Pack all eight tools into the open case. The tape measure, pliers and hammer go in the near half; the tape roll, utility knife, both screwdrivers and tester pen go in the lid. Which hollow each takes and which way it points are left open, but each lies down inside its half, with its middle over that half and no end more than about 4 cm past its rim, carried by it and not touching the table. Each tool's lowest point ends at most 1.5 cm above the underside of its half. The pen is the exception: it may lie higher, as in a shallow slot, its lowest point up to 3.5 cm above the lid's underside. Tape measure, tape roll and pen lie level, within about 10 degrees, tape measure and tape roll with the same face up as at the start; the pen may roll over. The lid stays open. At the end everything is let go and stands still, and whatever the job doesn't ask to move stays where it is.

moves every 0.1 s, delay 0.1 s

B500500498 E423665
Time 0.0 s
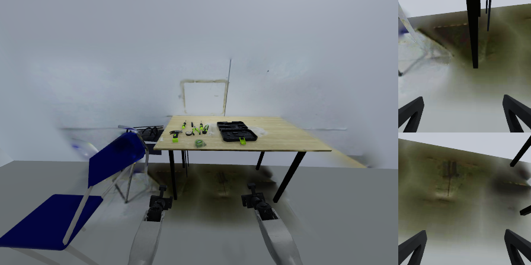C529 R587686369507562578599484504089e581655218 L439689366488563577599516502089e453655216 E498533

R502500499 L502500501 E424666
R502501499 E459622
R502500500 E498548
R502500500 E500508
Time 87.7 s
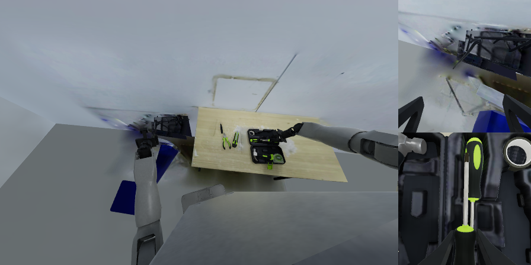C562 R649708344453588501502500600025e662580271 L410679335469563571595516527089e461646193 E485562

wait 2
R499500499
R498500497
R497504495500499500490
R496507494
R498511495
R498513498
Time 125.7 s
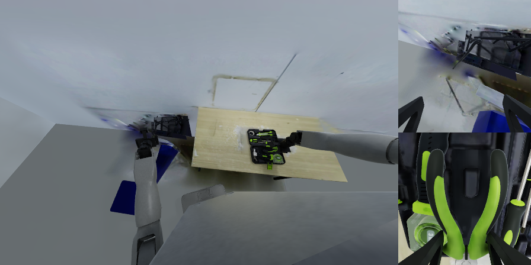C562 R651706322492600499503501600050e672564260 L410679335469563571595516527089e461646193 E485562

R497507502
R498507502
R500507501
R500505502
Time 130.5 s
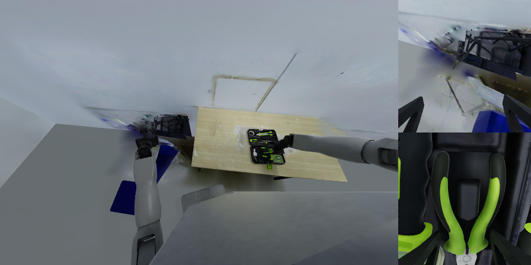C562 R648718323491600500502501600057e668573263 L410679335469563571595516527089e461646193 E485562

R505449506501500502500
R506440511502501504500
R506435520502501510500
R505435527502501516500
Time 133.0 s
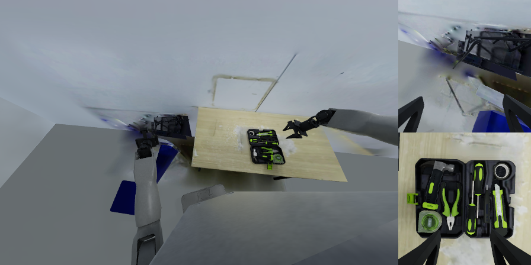C562 R649666336463593501502500600057e677545252 L410679335469563571595516527089e461646193 E485562

hold
hold
hold
hold
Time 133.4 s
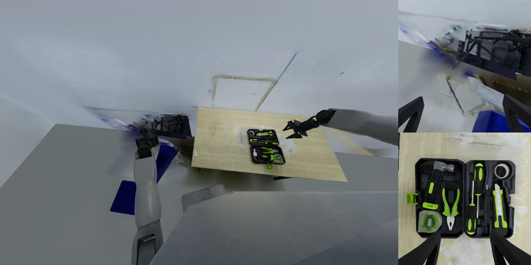C562 R649666336463593501503500600057e677545252 L410679335469563571595516527089e461646193 E485562

done
